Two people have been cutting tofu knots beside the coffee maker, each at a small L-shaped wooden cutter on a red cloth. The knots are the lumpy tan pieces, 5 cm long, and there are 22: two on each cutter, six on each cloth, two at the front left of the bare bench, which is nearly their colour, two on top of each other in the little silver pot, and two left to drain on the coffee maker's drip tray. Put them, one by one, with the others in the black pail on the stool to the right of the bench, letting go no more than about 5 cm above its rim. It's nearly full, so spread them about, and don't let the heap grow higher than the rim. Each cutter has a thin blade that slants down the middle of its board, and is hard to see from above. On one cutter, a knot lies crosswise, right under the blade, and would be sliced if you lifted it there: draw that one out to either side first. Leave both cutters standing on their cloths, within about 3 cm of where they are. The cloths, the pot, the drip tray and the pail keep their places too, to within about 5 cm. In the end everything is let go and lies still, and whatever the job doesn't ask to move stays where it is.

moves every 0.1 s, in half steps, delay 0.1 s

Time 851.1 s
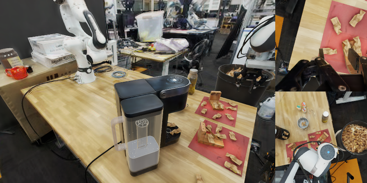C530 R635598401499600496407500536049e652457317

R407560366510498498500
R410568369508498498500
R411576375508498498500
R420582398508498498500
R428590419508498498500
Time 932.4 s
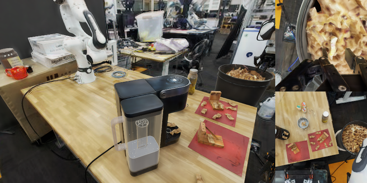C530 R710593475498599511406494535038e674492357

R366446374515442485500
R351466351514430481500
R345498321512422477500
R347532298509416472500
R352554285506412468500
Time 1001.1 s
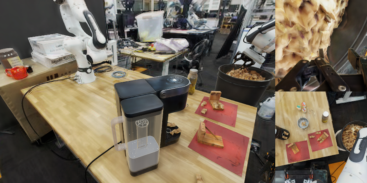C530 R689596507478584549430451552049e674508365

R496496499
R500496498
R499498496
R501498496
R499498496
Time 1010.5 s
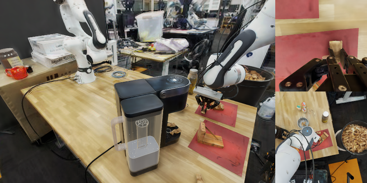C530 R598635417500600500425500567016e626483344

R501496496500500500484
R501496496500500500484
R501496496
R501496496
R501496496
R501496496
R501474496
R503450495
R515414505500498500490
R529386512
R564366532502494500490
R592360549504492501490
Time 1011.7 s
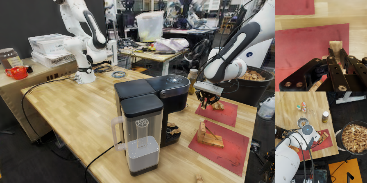C530 R599624420498600501425498566016e630478341

R617366564506490501490
R631376573506490501490
R634388579506488501490
R630396588506486501490
R624404597508486500490
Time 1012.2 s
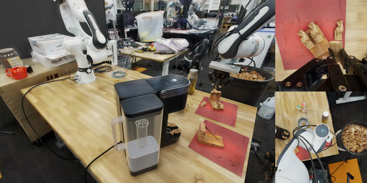C530 R621601435494600506421492561016e641469337

R620410606508486500490
R619422613509486502490
R620430617509486502490
R623450624509486504490
R627470631509488502490
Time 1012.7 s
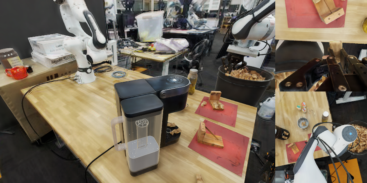C530 R644584454491599513417486553016e651470339

R628498637509488502490
R629520641507488503490
R625546642507488503490
R625562644507490503490
R608576631504492501490
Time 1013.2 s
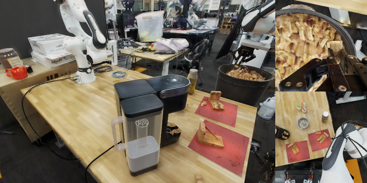C530 R668584475488598518414481547016e659480351

R593584618504494501490
R566580593
R543570573
R522548551500496500532
R509526535500498500532
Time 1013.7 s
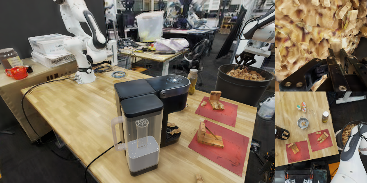C530 R682596488487597520413479544016e666497362

R503510524500498500532
R501504516500500500523
R504504511500500500514
R506508507500500498505
R505510505
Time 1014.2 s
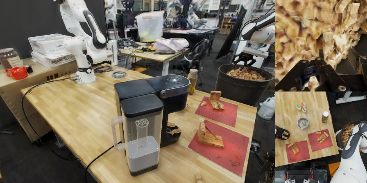C530 R682596491486597520412479543049e667501364

R505510503
R502506502
hold
hold
R502496500
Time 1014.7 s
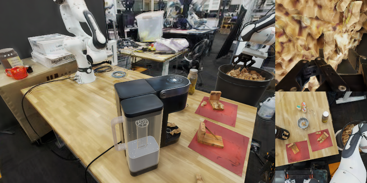C530 R682598491486597520412479543049e667503365

R504498497
R504498497
R503500495
R503500495
R502500498
hold
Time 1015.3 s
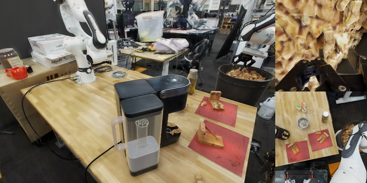C530 R682598491487597520412479543049e667503364

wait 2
R489482484
R478466472498504500500
R445446442496504499500
R417430411494506499500
R384428381491508498500
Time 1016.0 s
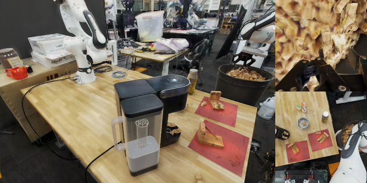C530 R678594489487597519413480544049e664497361

R367432360491512496500
R361454347491514494500
R360474341490516492500
R364502342490518492500
R369522345490518492500
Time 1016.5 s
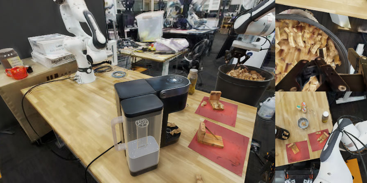C530 R650586468491599511415486552049e653479350

R374544354493518493500
R378558363493518493500
R383574375494518493500
R385582385494518493500
R391598404496516493500
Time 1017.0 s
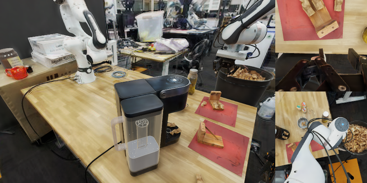C530 R622600442496600502421496562049e642474342

R394610421496514493500
R414618458499512494500
R433626489501510496500
R457610509504508497500
R472592522504506499500
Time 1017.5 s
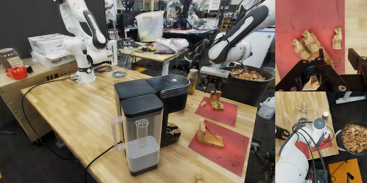C530 R609620432501600498425502566049e633479344

R481556526504504501500
R485528526505504503500
R484508522505502503500
R486500519505502505500
R487500515505502505500
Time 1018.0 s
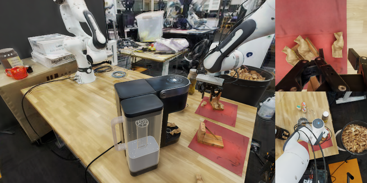C530 R608625434502600498425503566049e631484348

R490502510505502503500
R489504508505502503500
R491506506
R495506503
R498504500
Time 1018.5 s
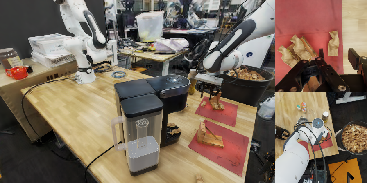C530 R606625435500600500426500567049e630484348

hold
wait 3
R500522498
R498548498500502500500
R498562498
R498568500
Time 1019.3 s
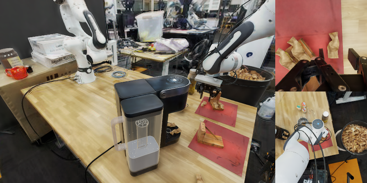C530 R606629435500600500426500568049e630486349

R498548502
R499526506
R497508507
R497498507
R499496504
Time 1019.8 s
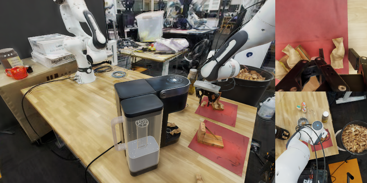C530 R606635435500600500426500568049e628490352

hold
R502500498498500500460
R502502498498500500460
R502502498498500500460
R502500498498500500464
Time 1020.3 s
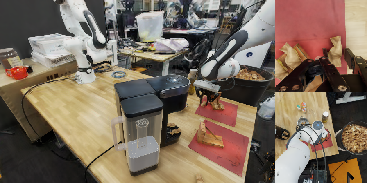C530 R606635436500600500427500568026e629490352

R500500498498498500474
R500500498498498500483
R500500498498498500484
R502500498498498500484
R502500498498498500484
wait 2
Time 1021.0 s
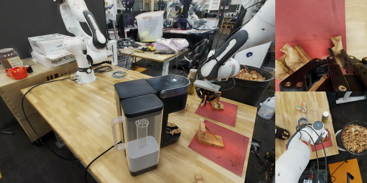C530 R606635435500600500427500568016e629490352

hold
hold
R498476500
R496452503
R484412520502498502490
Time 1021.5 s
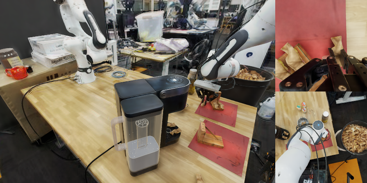C530 R606634436499600499426500567016e630489351

R472376532504498501490
R486348550507496503490
R503338563509494502490
R549344572513492502490
R588358580513490502490
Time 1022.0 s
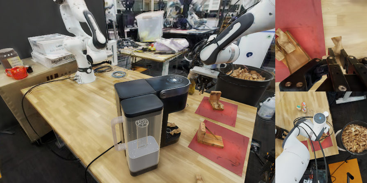C530 R602611446495600503425494565016e633483348

R623378583515490503490
R641392584515488503490
R649408582515488505490
R645418581516488507490
R641430582516488507490
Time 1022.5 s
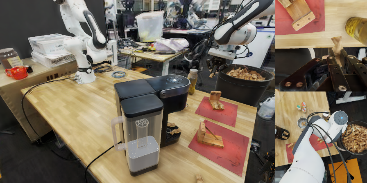C530 R628591464491599513421485559016e645478348

R639440584516488507490
R641462590514488507490
R642482598514488507490
R642516606514488507490
R641544612513490505490
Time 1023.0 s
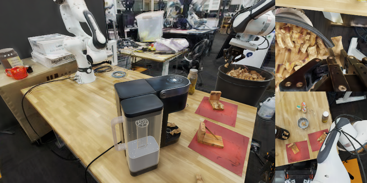C530 R657582479485597521418476551016e657482352

R621568606511492504490
R599582598511494502490
R565578581509496502490
R538568566506496501490
R513542546504498499532
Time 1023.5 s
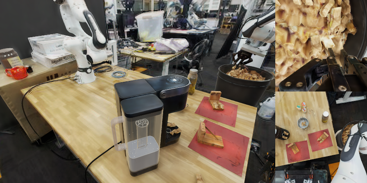C530 R677595492482595526416471547016e667497362

R500520533504498499532
R494504522502500500532
R495496513502500500523
R498496509502500500514
R499500506500500498505
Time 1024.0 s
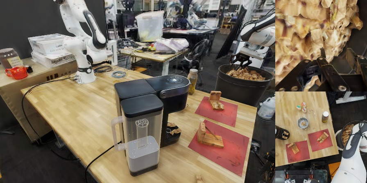C530 R678597496481594527416470546049e668504365

R499502504
R498504502
R500504502
hold
hold
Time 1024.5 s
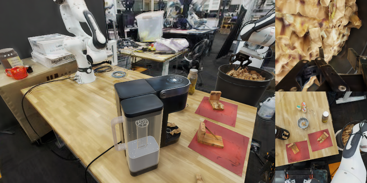C530 R677597496481594527416470545048e668504365

hold
hold
hold
R504500497
R505500497
R504500497
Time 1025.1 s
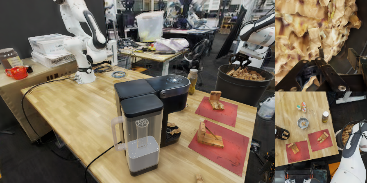C530 R677597496481595527416471545048e668505365

hold
hold
hold
hold
R494484479500498500492
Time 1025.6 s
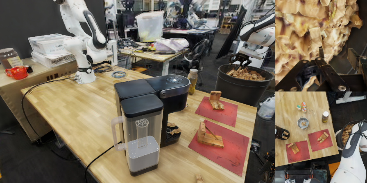C530 R677597496482595526416471546048e668503365

R488468460500496498492
R465448419499490494495
R445430381496484491500
R421426343495474487500
R407430313495468485500
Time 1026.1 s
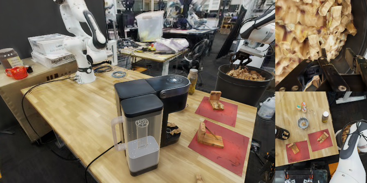C530 R671591488484596523413475542041e664493359

R397452292492462481500
R395474283492458481500
R395504283490454480500
R396526290492452481500
R401552304493450483500
